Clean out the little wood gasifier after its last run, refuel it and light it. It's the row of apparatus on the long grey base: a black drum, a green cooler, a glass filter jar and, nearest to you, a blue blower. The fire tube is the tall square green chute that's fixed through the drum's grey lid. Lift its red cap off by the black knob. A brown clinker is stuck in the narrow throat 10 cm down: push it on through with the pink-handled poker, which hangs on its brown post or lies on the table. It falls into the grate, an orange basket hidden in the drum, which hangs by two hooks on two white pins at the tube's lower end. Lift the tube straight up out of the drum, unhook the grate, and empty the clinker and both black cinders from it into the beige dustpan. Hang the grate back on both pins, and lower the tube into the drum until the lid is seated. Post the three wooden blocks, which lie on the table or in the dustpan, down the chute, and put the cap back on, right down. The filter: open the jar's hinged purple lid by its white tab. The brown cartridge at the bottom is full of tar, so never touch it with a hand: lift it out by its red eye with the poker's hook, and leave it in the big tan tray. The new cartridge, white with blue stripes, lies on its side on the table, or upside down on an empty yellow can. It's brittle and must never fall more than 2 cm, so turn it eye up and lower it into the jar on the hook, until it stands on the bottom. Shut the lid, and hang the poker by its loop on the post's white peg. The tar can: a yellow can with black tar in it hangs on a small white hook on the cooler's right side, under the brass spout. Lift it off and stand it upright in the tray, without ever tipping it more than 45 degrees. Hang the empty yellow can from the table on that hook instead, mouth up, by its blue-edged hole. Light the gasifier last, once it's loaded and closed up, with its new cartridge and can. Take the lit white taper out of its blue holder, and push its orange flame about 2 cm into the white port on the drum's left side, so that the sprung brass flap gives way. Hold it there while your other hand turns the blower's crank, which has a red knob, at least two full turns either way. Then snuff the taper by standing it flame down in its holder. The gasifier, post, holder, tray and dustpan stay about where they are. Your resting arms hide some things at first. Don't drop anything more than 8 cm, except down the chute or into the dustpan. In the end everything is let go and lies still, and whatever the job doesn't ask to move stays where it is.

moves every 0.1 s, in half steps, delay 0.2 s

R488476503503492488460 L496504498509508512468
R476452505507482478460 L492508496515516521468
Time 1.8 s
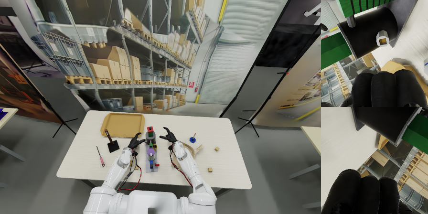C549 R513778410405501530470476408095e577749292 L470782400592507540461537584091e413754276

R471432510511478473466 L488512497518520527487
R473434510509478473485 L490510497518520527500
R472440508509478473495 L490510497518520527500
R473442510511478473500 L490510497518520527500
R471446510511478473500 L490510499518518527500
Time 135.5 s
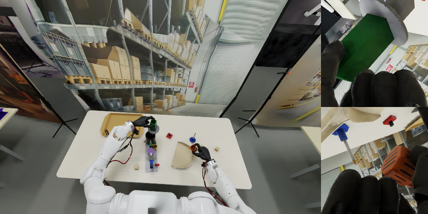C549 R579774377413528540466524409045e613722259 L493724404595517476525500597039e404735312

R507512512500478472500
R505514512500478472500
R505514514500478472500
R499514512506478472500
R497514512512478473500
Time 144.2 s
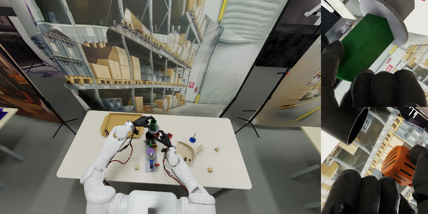C549 R500762402409469527472499404045e570753286 L493724404595517476525500597038e404735312

hold
hold
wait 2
R500500500500500498500
R492498502
R482498505
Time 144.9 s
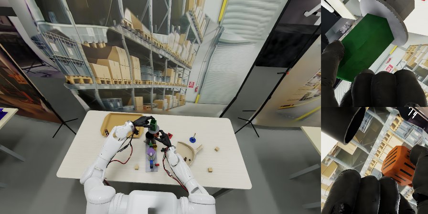C549 R500762402409469527472499404045e570753287 L493724404595517476525500597038e404735312

R476498507
R478498505
R482498505
R486500505
R490502503
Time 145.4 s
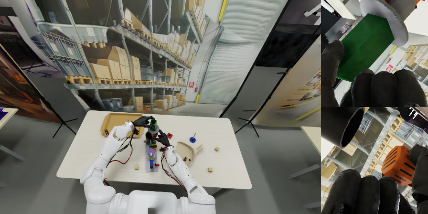C549 R496762403409470527472499404045e568754288 L493724404595517476525500597038e404735312

R494508500
R498512500
R498512500
R498506500
R498502500
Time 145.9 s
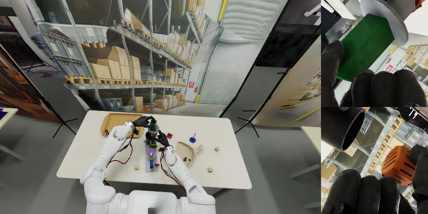C549 R495764403409470527472499404045e567754289 L493724404595518476525500597038e404735312

hold
hold
R498500502500500500529
R498500502500500500529
R498500500500500500514
hold
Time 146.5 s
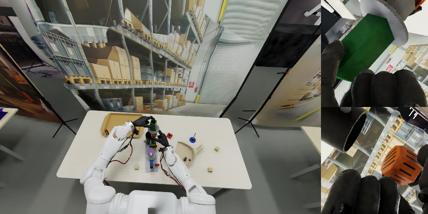C549 R495764403409470527472499404068e566754289 L493724404595518476525500597038e404735312

hold
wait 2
R526508493
R551516485
R573524482500500496500
R573524480
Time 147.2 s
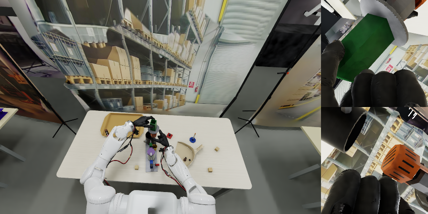C549 R497765402409469526473499404070e568753288 L493724404595517476525500597038e404735312

R549514487500502496500
R547514481497500488500
R557512475497496482500
R575518472497498478500
R545512483499500486500
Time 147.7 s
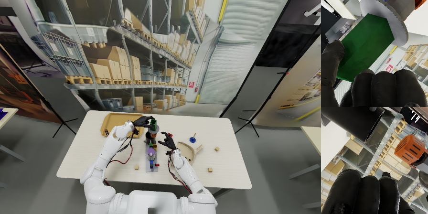C549 R511769397406475525474500403070e577752282 L493724404595517476525500597038e404735312

R543510482499498486500 L494506506500488500500
R553512475497496482500 L491510515500478500500
R572518470497498476500 L489516511500476502500
R545510481497498486500 L494510504500488500500
R545512479497498486500 L494510504500488500500
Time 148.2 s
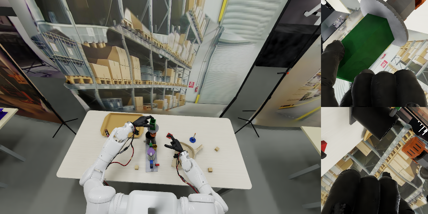C549 R524773391403491524476502403070e589747277 L492725406597518486514500599038e404736310

R555512475499496480500 L491512513500478500500
R570518470497496476500 L491516513498476500500
R545510481497498486500 L496510504498488500500
R545510479499498486500 L496508506500486500500
R555512475499496482500 L493510512502478500500
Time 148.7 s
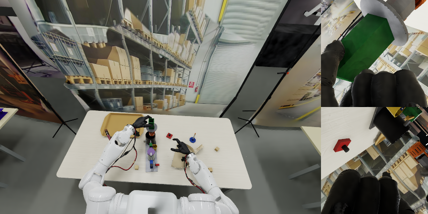C549 R537777385403507521479503402070e599740271 L489728409598518502498500600038e404739305

R570516470497498476500 L495514510500478498500
R543508482497498484500 L498510504498488498500
R543510480497498484500 L498520504500488500500
R555514475499496482500 L496528508500484500500
R568516470497496478500 L498540506498484500500
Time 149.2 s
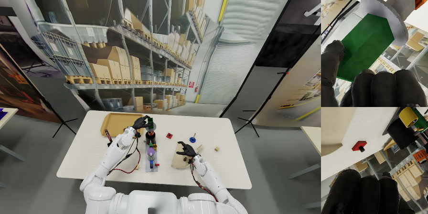C549 R550780379404523518482504402070e607732267 L486730413596518520480499598038e405742303

R545510481497498486500 L502524502500490500500
R543510482499498484500 L504512498
R553514473499496480500 L504504498
R568516470497496476500 L502502498
R543508482497498486500
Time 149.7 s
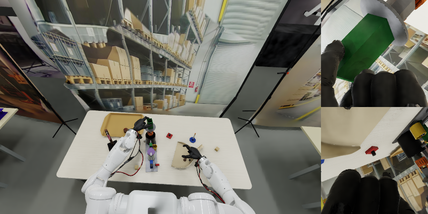C549 R563784373409538515485505401070e612724265 L486735414594518528472499596038e407744301

R543508482497498486500 L504502498
R555512473497496482500 L504502498
R568516470497496476500
R545512481499498484500
R543510482499498486500
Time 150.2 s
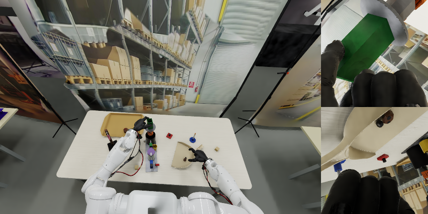C549 R575787368415551512489504401070e617716263 L485735414594518528472499596038e407744301

R557514475497498480500
R570516470495496476500
R545510481497498486500
R545510481499498486500
R555514475497496480500
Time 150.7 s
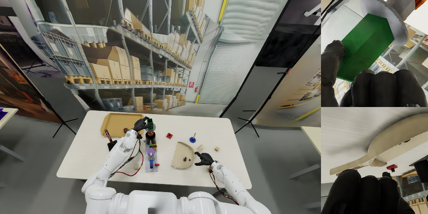C549 R588791361424565508492503400070e620706263 L486735414595518527472500596038e407744301

R570518470495496476500
R543512480497498486500
R543514478497500486500
R555516473497498480500
R564518470497496476500
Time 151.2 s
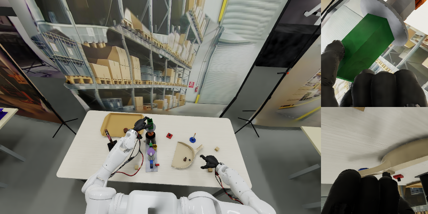C549 R599794357433574506495503400070e621701263 L486735414595518527472500596038e407744301

R543512480497498484500
R535510482497498488500
R533510482497498490500
R535510484497498490500
R527508486497498490500
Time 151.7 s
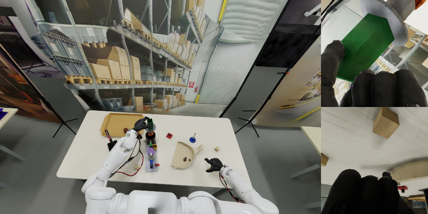C549 R610797351444583503498502400070e622696264 L486735414595518527472500596038e407744301

R522504491498500492500
R518504491500500494500
R516504491500500494500
R516506491
R514504493498498496500
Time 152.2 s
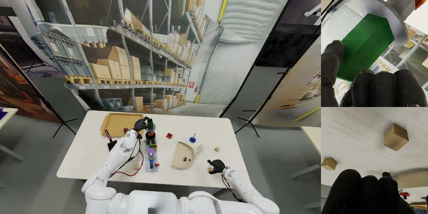C549 R616798349450587502498501400070e622694264 L486735414595518527472500596038e407744301

R516504493498498494500
R510502495
R504500498
hold
hold
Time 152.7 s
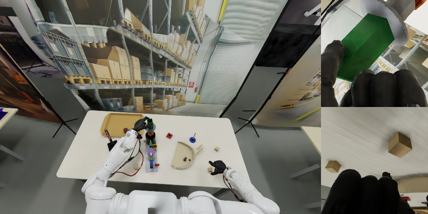C549 R619799347453588500499500400070e623694264 L486735414595518527472500596038e407744301

hold
R496514500500500500476 L498522502498498500500
R490528501500498500476 L496544502496496502500
R488532505502500502491 L496568502
R492526508 L498576502
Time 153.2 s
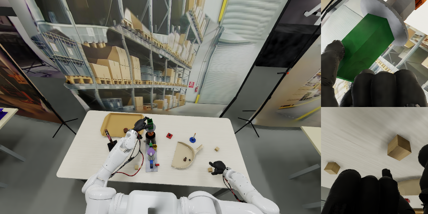C549 R618802347454589499500499400052e622695264 L486737414594518528471500596038e408745300

R496514506 L498554500
R498512504 L498554500
R498514504 L498552502
R496516502 L498560500
R498508502 L498548500
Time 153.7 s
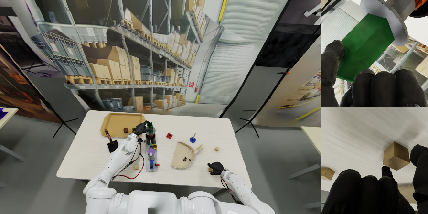C549 R617807347453588500500500400046e621703262 L486751414594518529471500596038e409747298

L498538500
L498534500
L498528500
L498518500
L500514500
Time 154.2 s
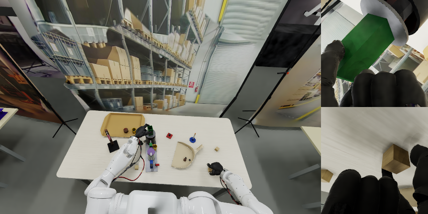C549 R616809347453588500500500400046e620705262 L485762414594519529471501596038e411748297

L500514502
L500514500
L498514500
L498514500
L498514500
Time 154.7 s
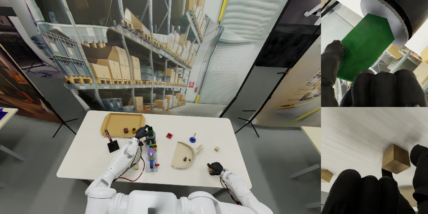C549 R616809347453588500500500400046e620705262 L485765414594519529471501596038e412749297

L500508500
L500504502
L500504500
L498504500
L498504500
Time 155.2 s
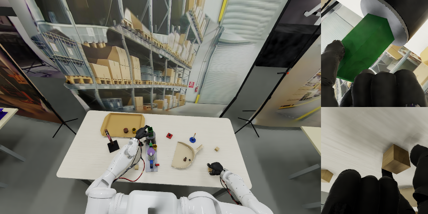C549 R616809347453588500500500400046e620705262 L486766414594518529471501596038e413749296

L498504500
L498504500
L498504500
L498504500
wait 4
R500500500500500500472 L500504500498500500523
R500500500500500500472 L500504500498500500523
R500500500500500500491 L502498500500500500511
L502492500
L502490500
L502490500
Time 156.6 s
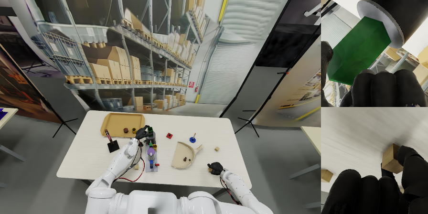C549 R616809347453588500500500400024e620705262 L485768414594520529470502596056e411748296

L502490500
L478478493
L453464487
R500488500 L442478469502502504500
R500476500 L451496453500506508500
R500478500 L472506460498506506500
R500472500 L480514459500506508500
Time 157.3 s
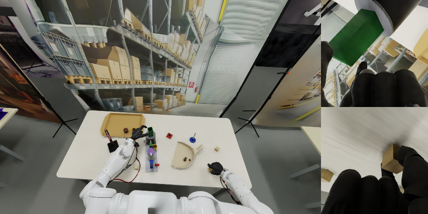C549 R616807347453588500499500400024e621703262 L477765410594522527472501596056e405746292

R498462500 L483524449501508510500
R500456500 L479536441499508512500
R498474498 L488518463500506508500
R498476496 L488518463500506508500
R498468496 L485522451501508510500
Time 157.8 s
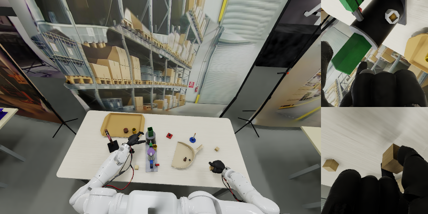C549 R617799348453588501499501400024e623693265 L471771398593531521477500597056e396742284

R500460498 L478536439499510514500
R500478496 L488518463500506508500
R498492494 L490518465500506508500
R498500496 L487524453501508510500
L479536441499508512500
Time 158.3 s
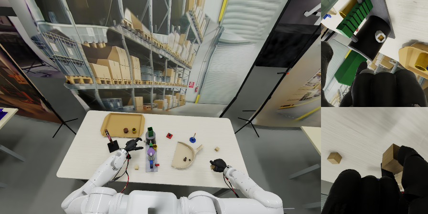C549 R617792348453588501500501400024e623683268 L467778387591539516483499599056e390738278

L490522461500506508500
L490520461500506508500
L487524451501508510500
L480536439499510512500
L492520460498508506500
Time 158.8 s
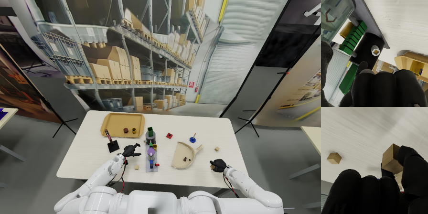C549 R616792347453588500500500400024e623683269 L461786375587549510490498599056e385732273

L490520461498506508500
L487526451501508510500
L483534445499508512500
L492522460498506508500
L492514468500506506500
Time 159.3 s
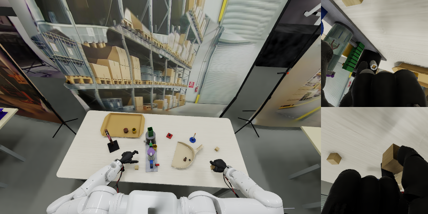C549 R616792347453588500500500400024e623683269 L458793364582557504496499600056e381727270

L492514470500506504500
L494516470498504504500
L495512476500504504500
L497508482500504504500
L499506486
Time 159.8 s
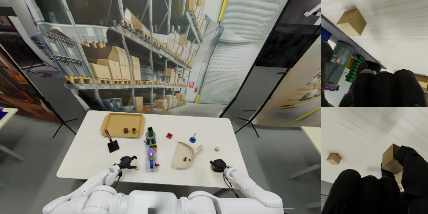C549 R616792347453588500500500400024e623683269 L455798356579561500500500600056e379723268

L499504488500502502500
L499504486
L499502488502502502500
L499504486500504502500
L502500494
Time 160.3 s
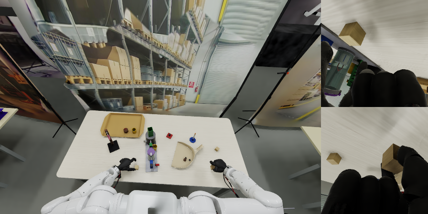C549 R616792347453588500500500400024e623683269 L453801352577564498502500600056e378721267

L504498498
L504498500
L504496500
L502496500
L504496502
L504496500
L504496500
L504496502
L504496502
L504496502
L504496500
L504496500
R475490513500498500500 L508506500502500500489
R449480525 L512514499502498500489
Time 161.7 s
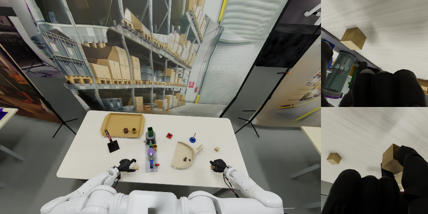C549 R616792347453588500500500400024e623683269 L453801351576565497503501600056e378721267

R438470536502496500500 L514518501500498498495
R461478524 L510508503
R461478526502496500500 L508508504
R452476529 L510510501
R436468538502496502500 L514514501
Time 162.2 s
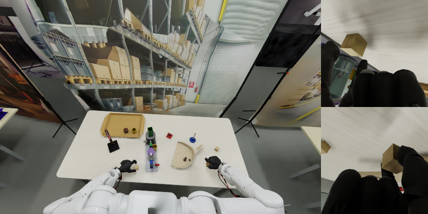C549 R605789352454589498502499400024e623682269 L455805351576565498502500600047e380724267

R459480524 L510508501
R461478526 L510506501
R452478529500498500500 L510508501
R434468538502496502500 L514512501
R459478526 L510506503
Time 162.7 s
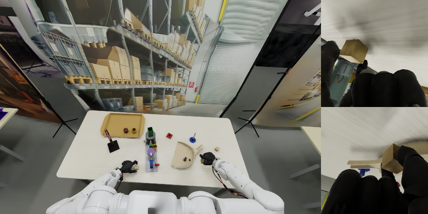C549 R593783359453588497505499400024e623685268 L457808351576565498502501600047e381727266

R459476526504498502500 L506500504
R452476529500498500500 L502496504
R434468538502496502500 L502496502
R458474530 L504496502
R458474528 L504496502
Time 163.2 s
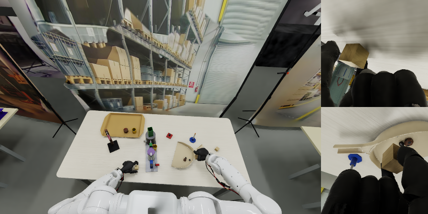C549 R582779364454588495507498400024e622695266 L458810351576565498502501600047e382729266

R450474531502498500500 L502496502
R432468538502496502500 L502496502
R455476527 L504496502
R455476527504496504500 L504496502
R450478529 L502496502
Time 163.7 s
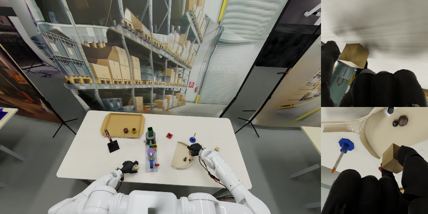C549 R570774371453588495509499400024e619710267 L458810351576565498502501600047e382729266

R436472536502496502500 L502496502
R457478524 L504496502
R457478524 L504496502
R450478529500498500500 L502496502
R432470536 L502496502
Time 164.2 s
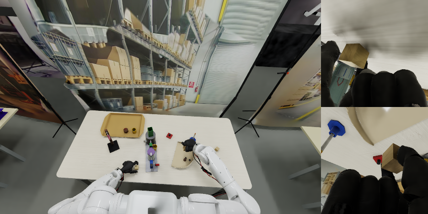C549 R559769377453588494512500401024e615720273 L458810351576565498502501600047e382729266

R457478524 L504496502
R459480522500496502500 L504496502
R452478529 L502496502
R436470536502496500500 L502496502
R457480524 L504496502
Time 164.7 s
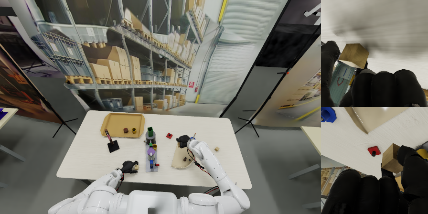C549 R545763384453588492514499401024e608727284 L458810351576565498502501600047e382729266

R459482522500496500500 L504496502
R452480529 L502496502
R436470536502496502500 L502496502
R457480522 L504496502
R461484522 L504496502
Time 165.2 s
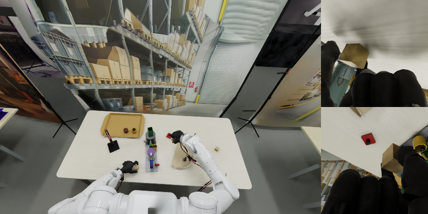C549 R534758390453588491517499401024e601731294 L458810351576565498502501600047e382729266

R452482529498498500500 L502496502
R434472534 L502496502
R459480522 L504496502
R459482522502498500500 L504496502
R452482529500498498500 L502496502
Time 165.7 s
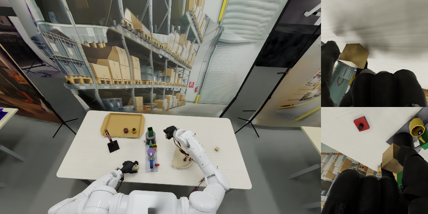C549 R521753396452587491519500402024e591731306 L458810351576565498502501600047e382729266

R434476532500496500500 L502496502
R459484522 L504496502
R461488522500498500500 L504496502
R450490529498496500500 L502496502
R432484534 L502496502
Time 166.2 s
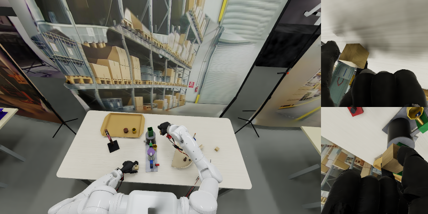C549 R510749403453587490521500402024e582730315 L458810351576565498502501600047e382729266

R459490522 L504496502
R457496522502498498500 L504496502
R453502527500498498500 L502496502
R445500525 L502496502
R459498522500498500500 L504496502
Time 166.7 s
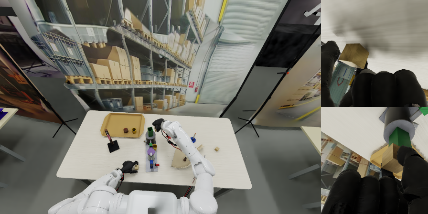C549 R499747409453587488523500403024e574728321 L458810351576565498502501600047e382729266

R477500513 L504496502
R484508509 L502496502
R486516509 L502496502
R484518507500498500500 L504496502
R488514507 L504496502
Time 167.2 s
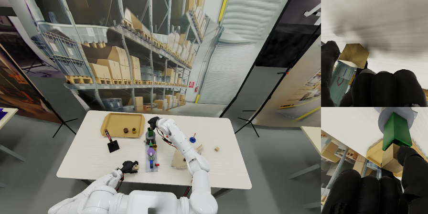C549 R490749413452587488525500403024e566725325 L458810351576565498502501600047e382729266

R490512507 L502496502
R490512507 L502496502
R490512507 L504496502
R492512506 L504496502
R494506504 L502496502
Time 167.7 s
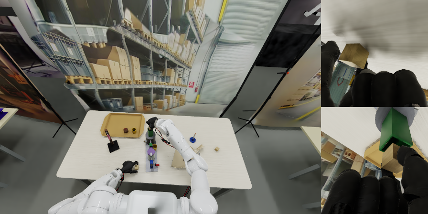C549 R488751414452587487525500403024e564726326 L458810351576565498502501600047e382729266

L502496502
L504496502
L504496502
L502496502
L502496502
L504496502
L504496502
L502496502
L502496502
L504496502
L504496502
L502496502
L502496502
R500504498496498500500 L504496502502500500472
R500506498494496500500 L504496502502500500472
